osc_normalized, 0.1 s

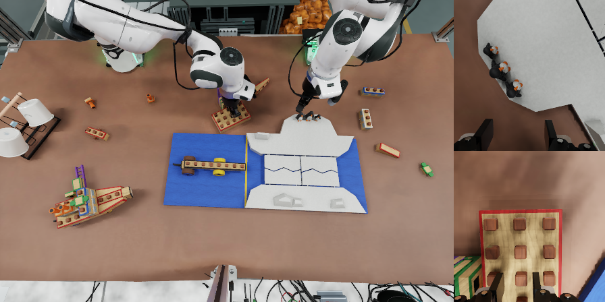R 329 32 53, -3 0 -100, 88 47 -2, 34. L 364 316 174, 0 0 -100, 83 -55 0, 58. Camera 826 30 936, -33 -2 -94, 0 100 -2

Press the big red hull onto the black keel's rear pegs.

[0.000, -0.004, 0.000, -0.001, 0.000, 0.005, 0.24, 0.000, 0.000, 0.000, 0.000, 0.000, 0.000, -0.31]
